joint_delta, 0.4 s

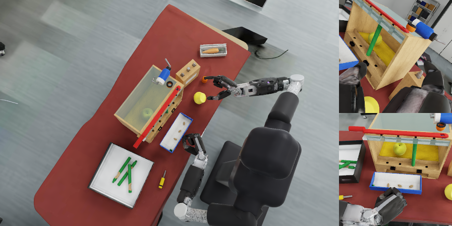R joints 12 -61 13 -126 -12 11 -35, 329 -264 205, 86 49 -17, 51 -73 46, 85, tips 20 -15 139, 25 93 144, 4 36 87, -12 31 84, -31 30 83. L joints -55 26 -84 -99 -111 13 -40, 330 -12 68, 82 -14 -56, -17 -99 0, 13, tips 14 25 139, 12 62 144, 15 37 84, 30 31 80, 47 27 75. Camera 324 192 1409, 10 -21 -97, -91 -42 0

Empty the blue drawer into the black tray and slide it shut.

R500500500500500500500503i500500500 L586737559288517526528487t500500500i500499500
